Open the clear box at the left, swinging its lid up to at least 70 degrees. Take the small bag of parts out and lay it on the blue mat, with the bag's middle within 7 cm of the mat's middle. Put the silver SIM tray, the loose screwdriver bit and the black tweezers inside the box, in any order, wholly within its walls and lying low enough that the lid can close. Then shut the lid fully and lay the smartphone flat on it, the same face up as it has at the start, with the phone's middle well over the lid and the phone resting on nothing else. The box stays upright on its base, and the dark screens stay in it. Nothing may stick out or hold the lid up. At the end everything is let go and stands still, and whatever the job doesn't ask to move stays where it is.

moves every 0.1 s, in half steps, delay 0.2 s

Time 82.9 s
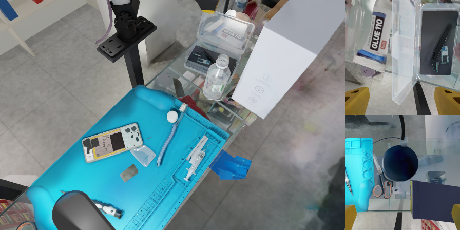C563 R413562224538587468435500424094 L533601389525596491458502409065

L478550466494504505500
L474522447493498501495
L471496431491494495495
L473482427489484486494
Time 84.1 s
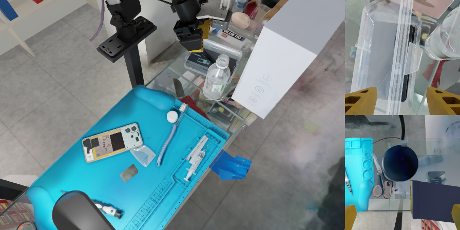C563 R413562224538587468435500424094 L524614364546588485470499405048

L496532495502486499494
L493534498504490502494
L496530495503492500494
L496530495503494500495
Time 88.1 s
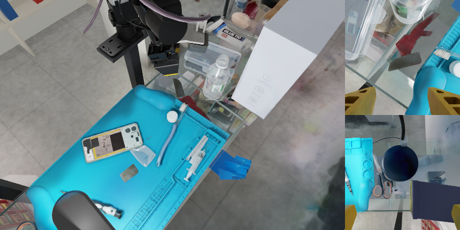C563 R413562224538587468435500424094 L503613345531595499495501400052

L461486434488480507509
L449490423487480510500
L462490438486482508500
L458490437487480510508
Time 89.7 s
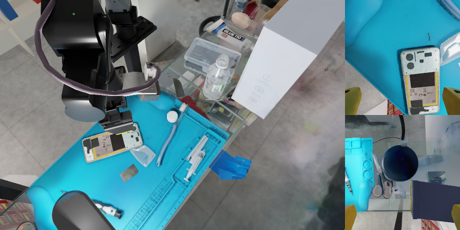C563 R413562224538587468435500424094 L473616311512599501524498403082

L448510437491484517507
L444514432490486516500
L452512446491488515500
L469516461493492511500
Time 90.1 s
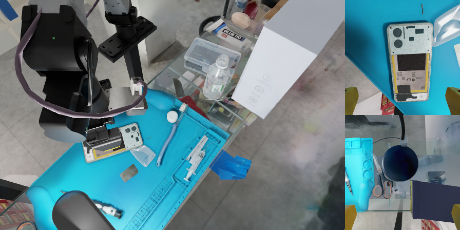C563 R413562224538587468435500424094 L465619303506600502531500405088

L482520474493494508500
L487524480495496507500
L489524489498498507500
L489528499
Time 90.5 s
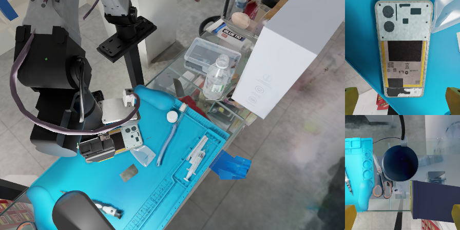C563 R413562224538587468435500424094 L461623299503600500534499406088

L490530503
L491528502502500503500
L490526500
L490526500
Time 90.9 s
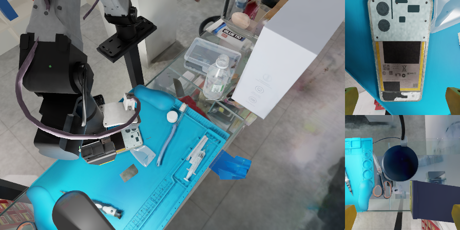C563 R413562224538587468435500424094 L461626298503600500535499406088

L490522500504502505500
L492516499
L492512499
L492506493
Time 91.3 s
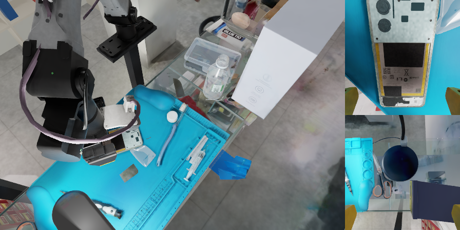C563 R413562224538587468435500424094 L461628299503600501535500406088

L492502493
L493502495
L492502493
L492502493
L492502493
L492502493
L492502493
L493502495
L495502497
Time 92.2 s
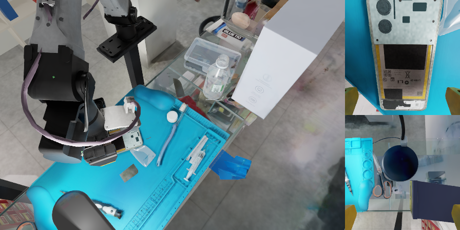C563 R413562224538587468435500424094 L461629299502600502535501406088

L496500495
L499500496
L499500496
L499498496
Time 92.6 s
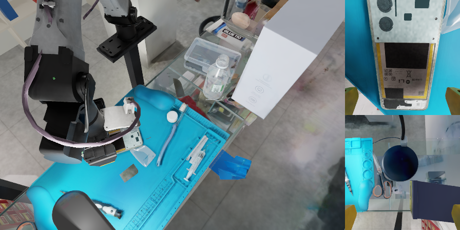C563 R413562224538587468435500424094 L460630299501600502535502406088

L499498496
L499498496
L499498496
L499498496
L499498496
L499498496
L499498496
L499500496
hold
L496506498
L492514499
L490520503
L490528510
L494532515
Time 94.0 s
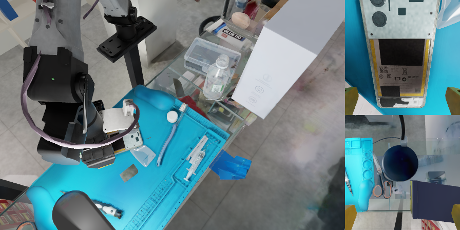C563 R413562224538587468435500424094 L459630297501600499534499406088

L496534518507496499500
L499534518504496499500
L499532518504496499500
L500530520507496499500
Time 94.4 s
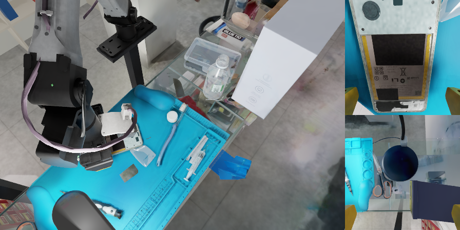C563 R413562224538587468435500424094 L458633296501600499533498406088

L501530517507496499500
L502526516507496499500
L502526519507496499500
L502526519504496499500
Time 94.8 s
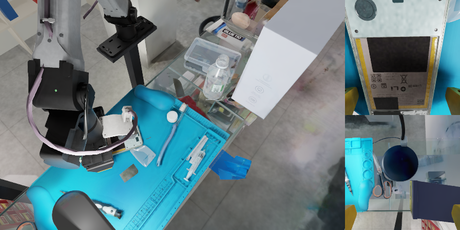C563 R413562224538587468435500424094 L458637296501600499533499406088

L502526519504496499500
L502530519504496499500
L502534519507496499500
L502534519507496499500
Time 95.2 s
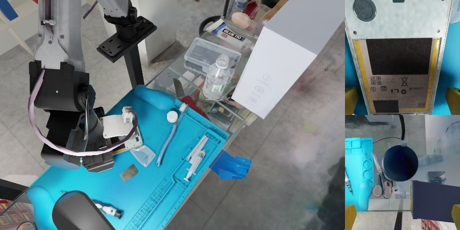C563 R413562224538587468435500424094 L458637297501600498533498406089

L502534519507496499500
L502534519507496499494
L502534519507496499494
L502534519507496499488
L502534519507496499488
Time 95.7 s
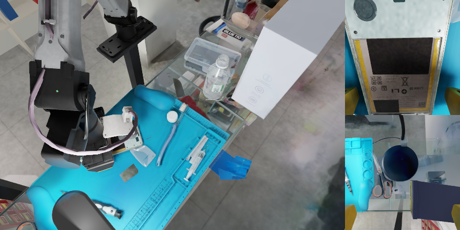C563 R413562224538587468435500424094 L458637297501600498533498406086

L504534518506496498488
L505534516508496497488
L506534518508496497488
L508532517506496495488
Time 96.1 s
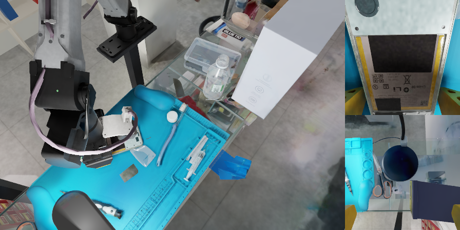C563 R413562224538587468435500424094 L457637297499600498533499406069

L506532518508496497494
L506532518508496497494
L505492503498496497494
L505452491488496497504
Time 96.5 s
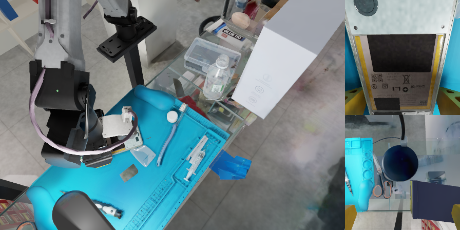C563 R413562224538587468435500424094 L457637297499600498533499406068

L506426488483498498500
L506398485480498498500
L509368498483508498500
L512352506485516497500
L525378529486520498500
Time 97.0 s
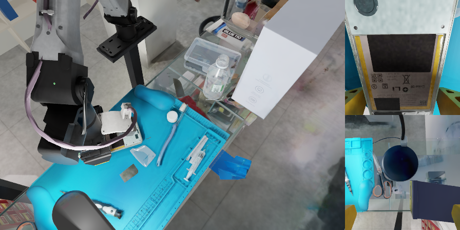C563 R413562224538587468435500424094 L457632298499600498533499406068

L536410543486522498500
L544438565490522497500
L539464563498514497500
L539476566500514497500
